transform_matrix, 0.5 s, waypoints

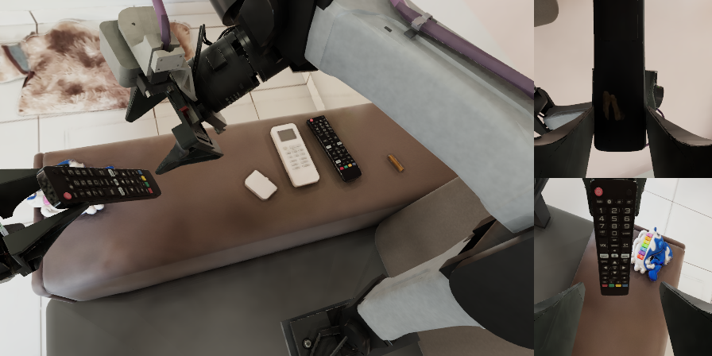R 273 26 257, -17 88 -45, 94 29 20, 71. L 241 121 230, 33 -91 -23, 94 30 16, 46. Camera 55 1 586, 38 -26 -89, -29 -95 16
right matrix: -0.309 0.936 -0.169 0.273 0.389 0.287 0.875 0.026 0.868 0.204 -0.453 0.257; gripper: 0.071
left matrix: 0.079 0.939 0.334 0.241 0.273 0.301 -0.914 0.121 -0.959 0.164 -0.233 0.230; gripper: 0.046

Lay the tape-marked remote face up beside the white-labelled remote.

right matrix: -0.306 0.936 -0.174 0.273 0.384 0.288 0.877 0.026 0.871 0.202 -0.447 0.256
left matrix: 0.130 0.935 0.331 0.241 0.229 0.296 -0.927 0.121 -0.965 0.196 -0.175 0.250; gripper: 0.000
